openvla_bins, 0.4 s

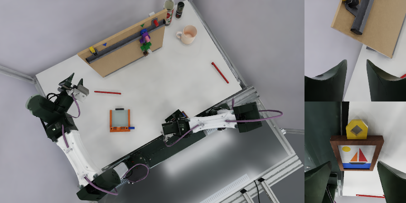R 181 115 930, 3 11 99, -61 -79 11, 86. L -324 -103 666, 37 -86 35, 61 51 61, 36. Camera 958, 1 -12 -99

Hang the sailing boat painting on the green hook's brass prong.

128 129 133 129 129 128 255 128 128 128 128 128 128 103
